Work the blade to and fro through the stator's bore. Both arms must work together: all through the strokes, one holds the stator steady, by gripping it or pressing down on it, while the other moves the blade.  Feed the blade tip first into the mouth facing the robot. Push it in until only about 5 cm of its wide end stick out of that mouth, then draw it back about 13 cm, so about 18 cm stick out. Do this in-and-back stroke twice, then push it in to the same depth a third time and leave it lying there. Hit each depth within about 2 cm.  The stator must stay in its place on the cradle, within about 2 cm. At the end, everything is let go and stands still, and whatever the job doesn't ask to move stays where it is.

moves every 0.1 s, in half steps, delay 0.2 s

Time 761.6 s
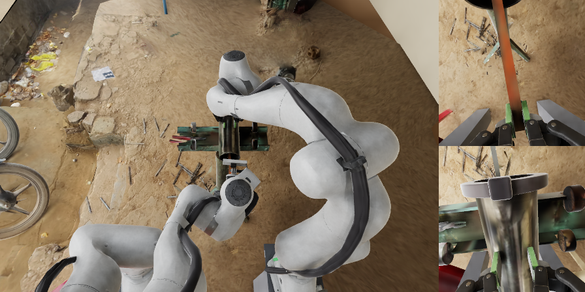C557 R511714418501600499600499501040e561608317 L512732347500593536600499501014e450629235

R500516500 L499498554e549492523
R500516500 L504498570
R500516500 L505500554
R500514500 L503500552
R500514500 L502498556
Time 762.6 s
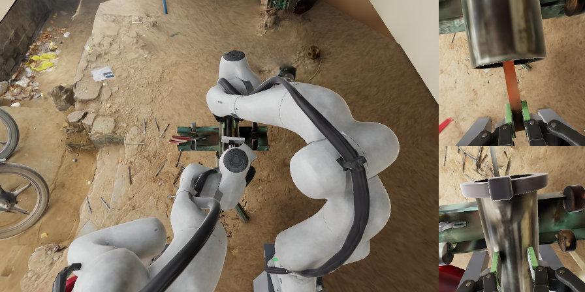C557 R511714418501600499600499501040e561608317 L512731373500593536600499501014e465622252

R500516500 L502500524
R500516500 L502502506
R500514500 L501500486
R500514500 L501502448
R500516500 L498500430
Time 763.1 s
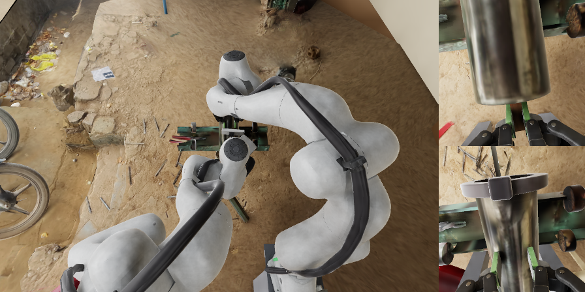C557 R511714418501600499600499501040e561608317 L512731377500593536600499501014e468621256

R500514500 L497500448
R500514500 L499498452
R500516500 L499502446
R500516500 L500500434
R500514500 L498500430
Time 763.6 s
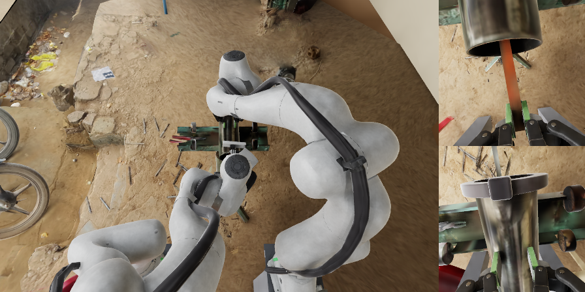C557 R511714418501600499600499501040e561608317 L512732362500594535600499501014e460625244

R500514500 L496500434
R500516500 L501500454
R500514500 L500498468
R500514500 L497500478
R500516500 L500500498
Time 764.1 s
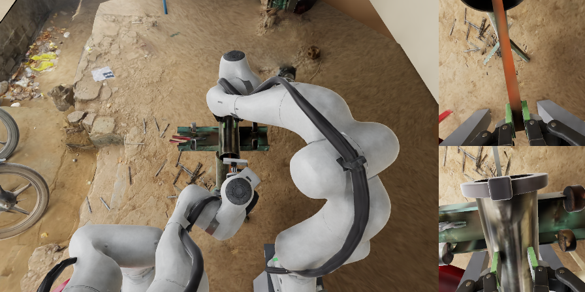C557 R511714418501600499600499501040e561608317 L512732348500593536600499501014e450630234

R500516500 L499498518
R500514500 L499500554e551492523
R500514500 L502502570e565484542
R500516500 L505502554
R500516500 L505504550
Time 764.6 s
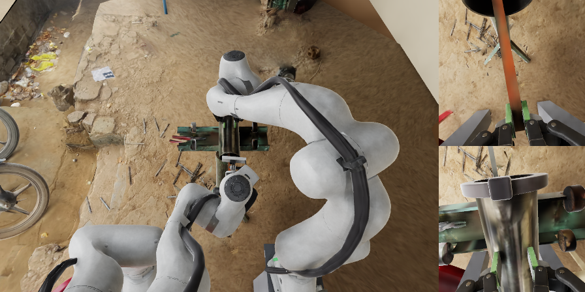C557 R511714418501600499600499501040e561608317 L511732355500593536600499502014e454629237

R500514500 L503506554
R500514500 L500508568
R500516500 L502508562
R500516500 L505506544
R500514500 L502508532
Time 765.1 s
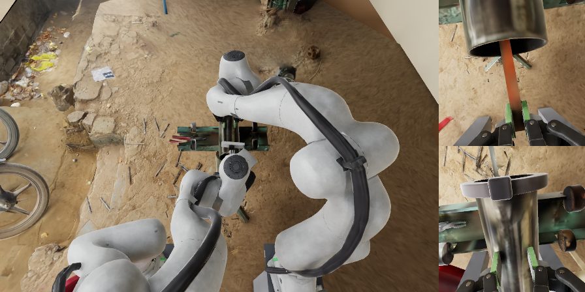C557 R511714418501600499600499501040e561608317 L512733369500593536600499502014e465625248

R500514500 L500506526
R500514500 L500504524
R500516500 L501502518
R500516500 L503504516
R500514500 L501504514
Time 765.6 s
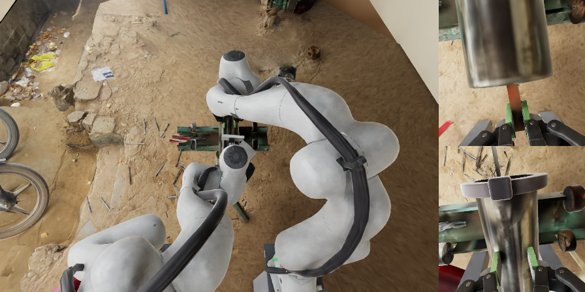C557 R511714418501600499600499501040e561608317 L512734375500593536600499501014e470622256

R500514500 L501504516
R500516500 L499504516
R500514500 L501504514
R500514500 L499502508
R500514500
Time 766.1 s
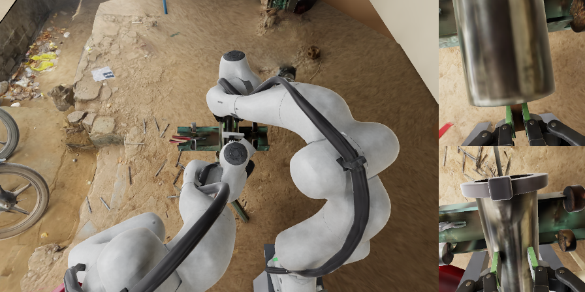C557 R511714418501600499600499501040e561608317 L512735379500593536600499501014e472622259

R500514500
R500514500
R500516500
R500516500
R500514500
R500514500
R500516500 L500502500502500500521
R500514500 L500502500502500500521
R500514500 L500500500502500500521
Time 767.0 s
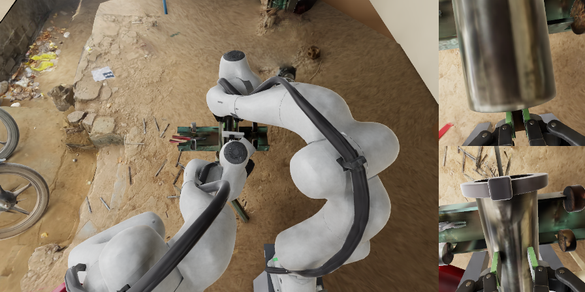C557 R511714418501600499600499501040e561608317 L512735379500593536600499501014e472622260

R500514500 L500500500500500500511
R500516500
R500514500
R500514500
R500514500
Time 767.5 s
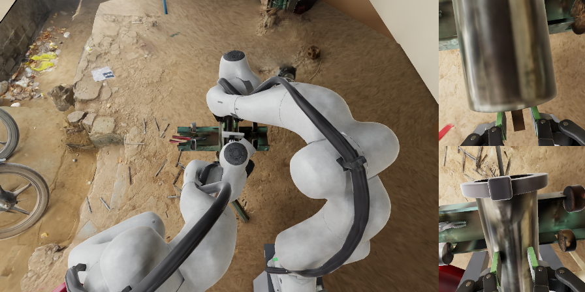C557 R511714418501600499600499501040e562608316 L512735379500593537600499501036e470623256

R500516500
R500514500
R500514500
R500516500
R500502500 L501490488
R500488500 L502482476
R500456500 L499466452500500500540
R500428498 L496456436502498502540
R498416496500500502540 L497448428502498502540
R500424496500500502540 L497450428502498502540
R500448498500500500540 L495464450500500500530
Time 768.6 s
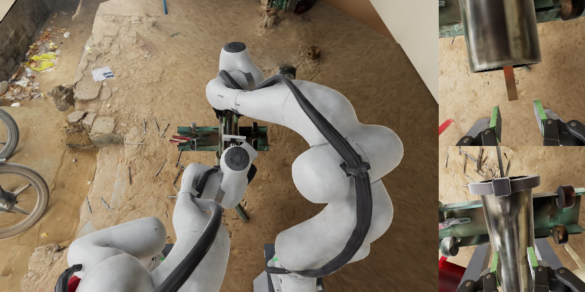C557 R511702418500600500600500501043e562607313 L513726367500593537600499501057e464626246

R500462498498500500534 L496474468500500500521
R498486500498500500525 L495490490500498500511
R498496500500500502515 L496496498
R498502500500500502505
hold
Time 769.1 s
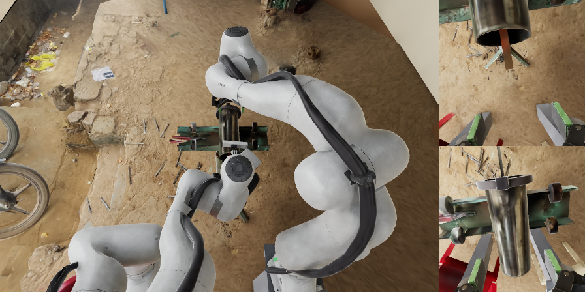C557 R512693418500600500600500501087e562606311 L512721359500593537600499501088e455631235

hold
hold
hold
hold
hold
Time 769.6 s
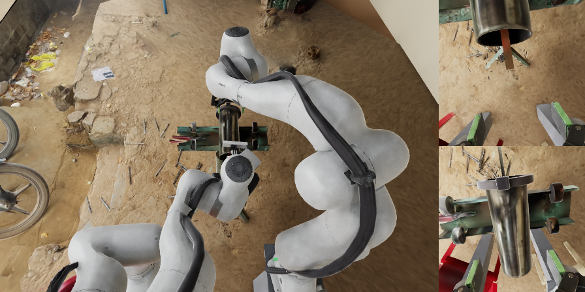C557 R511694418500600500600500501087e563606311 L512721359500593537600499502088e455631235

hold
hold
hold
hold
hold
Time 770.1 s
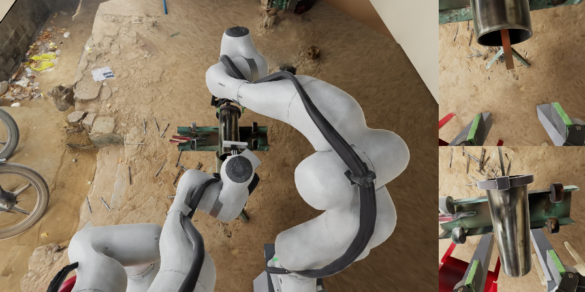C557 R511694418500600500600500501087e563606311 L512721359500593537600499502088e455631235

hold
hold
hold
hold
hold
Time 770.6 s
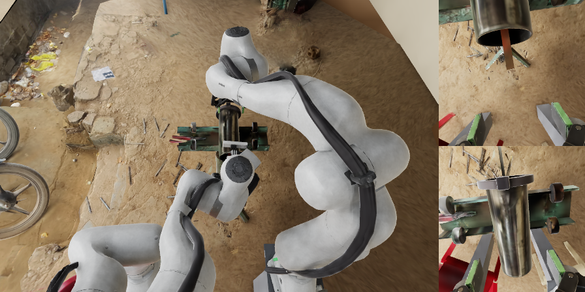C557 R511694417500600500600500501087e563606310 L512721359500593537600499502088e455631235

done
